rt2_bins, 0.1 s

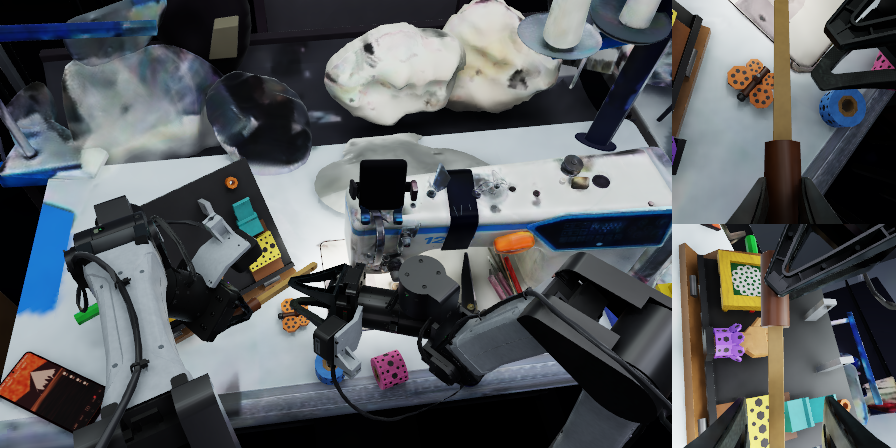R 273 113 140, 36 93 -10, 33 -3 94, 38. L 254 195 153, 18 -52 -83, -74 -63 24, 17. Camera -95 109 820, 58 -7 -81, -13 -99 0

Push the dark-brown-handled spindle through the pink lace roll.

0 128 128 128 128 128 128 158 128 128 128 128 128 128 255
